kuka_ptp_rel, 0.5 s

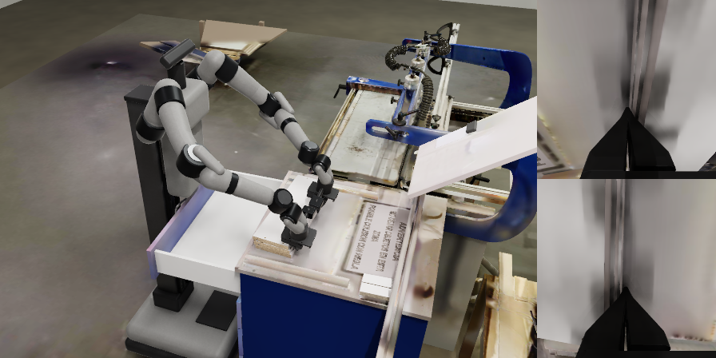R joints -58 38 -70 -70 13 15 -62, 487 -172 -13, -10 30 -95, 99 -1 -11, 0. L joints -45 15 -55 -80 -30 45 -84, 494 44 -9, -13 -5 -99, -99 2 13, 0. Camera 862 -1441 1166, -29 77 -56, 94 35 0

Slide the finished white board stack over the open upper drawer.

R: PTP_REL {A1 -0.70, A2 2.28, A3 -2.49, A4 -3.87, A5 1.09, A6 0.34, A7 -0.05}
L: PTP_REL {A1 3.38, A2 7.56, A3 0.46, A4 -12.06, A5 5.38, A6 4.97, A7 3.91}
